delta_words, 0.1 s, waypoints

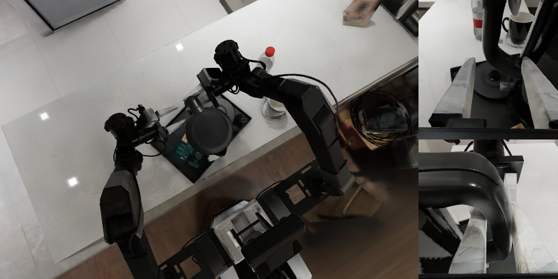R -64 693 281, -86 20 -47, -48 1 88, 24. L -103 740 256, 86 11 50, 51 0 -86, 50. Camera 955, 0 97 23, 100 0 0

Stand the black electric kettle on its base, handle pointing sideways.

R right 4 down 9 near 5 tipnear 2 ccw 1 tipright 2 close 24 L right 0 tipaway 0 open 1
